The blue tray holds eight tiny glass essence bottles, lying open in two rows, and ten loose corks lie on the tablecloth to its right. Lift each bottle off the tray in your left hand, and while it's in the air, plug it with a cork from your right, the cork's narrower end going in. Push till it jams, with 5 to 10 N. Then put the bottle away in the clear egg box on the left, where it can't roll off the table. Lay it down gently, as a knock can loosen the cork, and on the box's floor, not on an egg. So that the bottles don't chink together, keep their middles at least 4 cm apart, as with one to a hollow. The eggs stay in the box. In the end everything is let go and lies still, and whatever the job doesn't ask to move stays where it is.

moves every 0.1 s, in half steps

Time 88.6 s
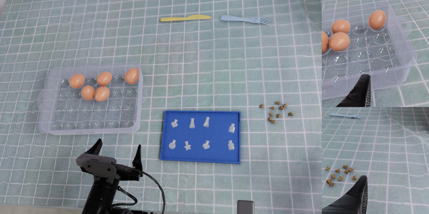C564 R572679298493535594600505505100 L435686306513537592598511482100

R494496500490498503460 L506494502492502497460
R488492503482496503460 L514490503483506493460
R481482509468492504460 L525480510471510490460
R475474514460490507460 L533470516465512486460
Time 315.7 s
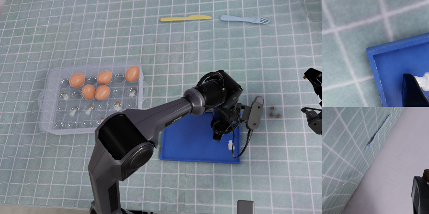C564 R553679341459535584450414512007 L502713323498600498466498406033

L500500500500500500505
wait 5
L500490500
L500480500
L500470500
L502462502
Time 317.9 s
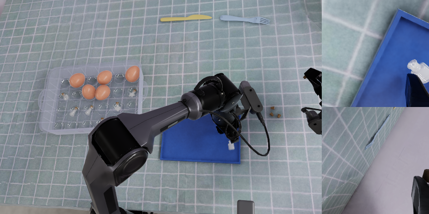C564 R553679341459535584450414512007 L502710322499600502534503406024

L502486500508450493500
L504486500508450493500
L504486500508450493500
L504486498507450491500
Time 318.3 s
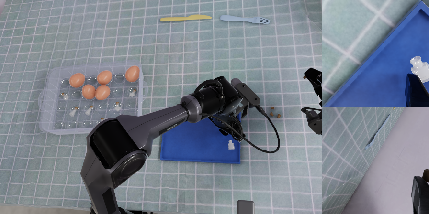C564 R553679341459535584450414512007 L502710321499600505559504420024

L502486500507448491500
L502486500507448491500
L502486500507450491500
L504486500507450489500
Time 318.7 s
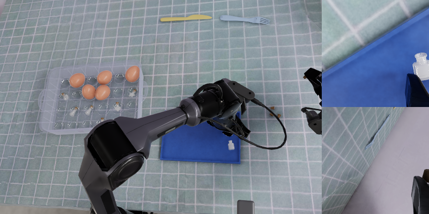C564 R553679341459535584450414512007 L502710321500600507580504440024

L504486500505454490500
L504486500505456490500
L502486500505466492500
L502486502506472494500
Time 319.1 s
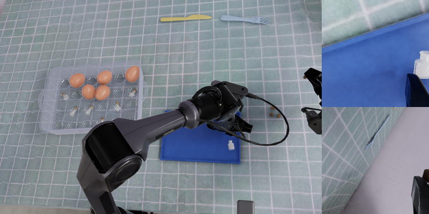C564 R553679341459535584450414512007 L502710321501600509592502461024

L504486502506484496500
L504486502504492496500
L504486502
L502486502
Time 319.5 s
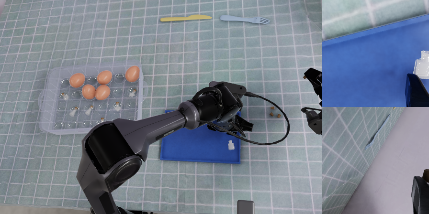C564 R553679341459535584450414512007 L502710321501600509594502466024

L502486502
L502486502
L502490502
L502494500
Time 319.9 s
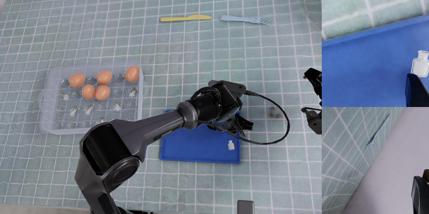C564 R553679341459535584450414512007 L502708321503599511594501466024

hold
hold
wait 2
L498506504500512500500
L496510506502524500500
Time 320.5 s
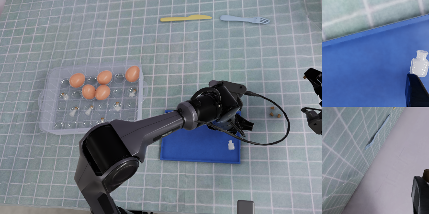C564 R553679341459535584450414512007 L502709321503599511593501463024

L496518506502522500500
L496524504500512500500
L498524504
L498526504
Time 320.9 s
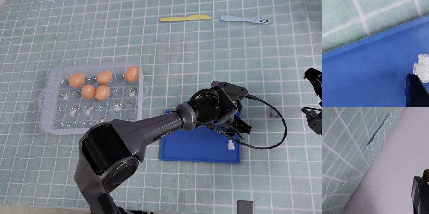C564 R553679341459535584450414512007 L502711321505599512590500457024

L498524502
L496524502
L496518502
L496516502
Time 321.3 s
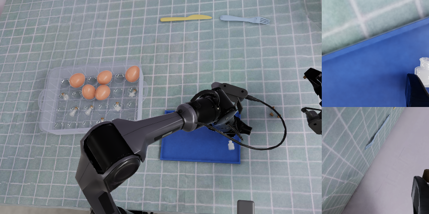C564 R553679341459535584450414512007 L502712321505599512590500456024

L494514502
L494512502
L494512502498500504495
L496512502498500504495
L496510502498500502492
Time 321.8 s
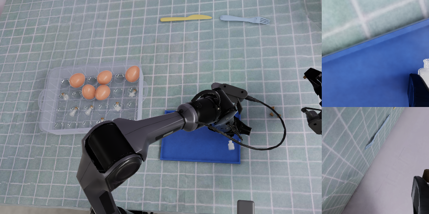C564 R553679341459535584450414512007 L502713321505599511590501456018

L498504502498500500492
L498504500498500502493
L498504500498500502494
L498504500498500500495
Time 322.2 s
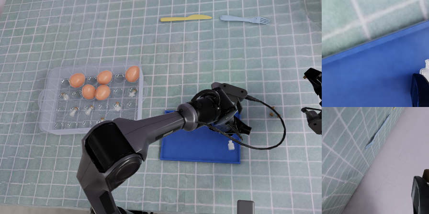C564 R553679341459535584450414512007 L502713322505599512590501456014

L498504500500500500495
L498504498500500502506
L500504498
L500492498
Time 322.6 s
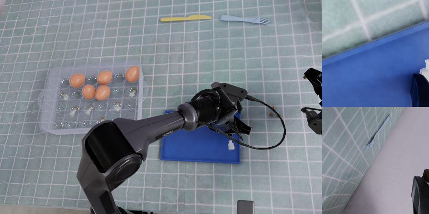C564 R553679341459535584450414512007 L502713322505599512590501456014

L498482500
L500468500
L502452502
L504456502
